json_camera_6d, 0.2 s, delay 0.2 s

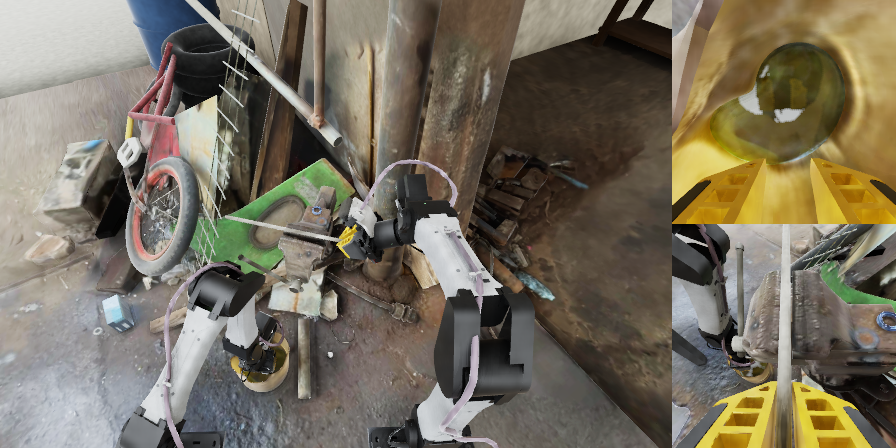R 15 42 735, -83 20 52, 22 -74 63, 8. L -223 428 1027, 3 55 83, 99 7 -9, 28. Camera 1204, 1 -63 -77
{"right": {"position": [0.015, 0.042, 0.735], "rotation": [-0.508, -0.639, -0.577, 0.216, -0.744, 0.633], "gripper": 0.008}, "left": {"position": [-0.223, 0.428, 1.027], "rotation": [0.108, -0.832, 0.543, 0.994, 0.072, -0.087], "gripper": 0.028}}

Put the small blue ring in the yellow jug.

{"right": {"position": [0.015, 0.042, 0.735], "rotation": [-0.507, -0.639, -0.578, 0.216, -0.743, 0.633], "gripper": 0.000}, "left": {"position": [-0.215, 0.361, 0.941], "rotation": [0.101, -0.858, 0.504, 0.995, 0.074, -0.073], "gripper": 0.028}}
